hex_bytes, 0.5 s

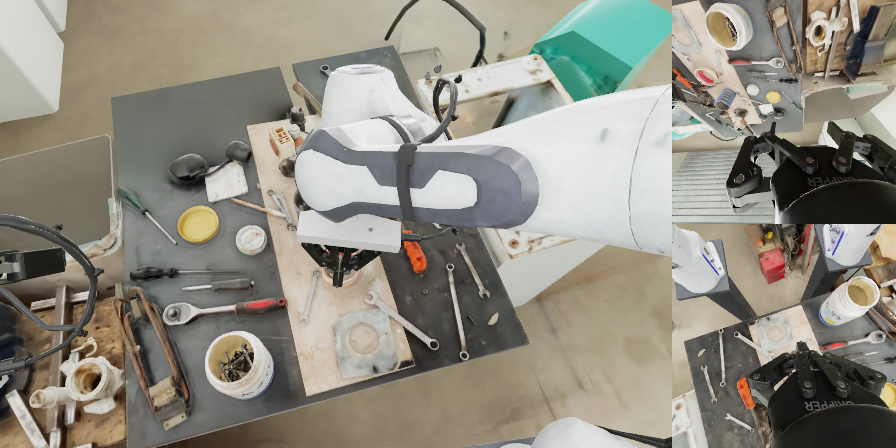R 4 658 239, -7 89 -45, -100 -3 10, 4. L -375 462 187, -5 88 47, -99 0 -12, 88. Camera 843, 0 89 46, 100 0 0

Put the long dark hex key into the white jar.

A69A1B83C6CE9C19EDFFF800800800800800800000
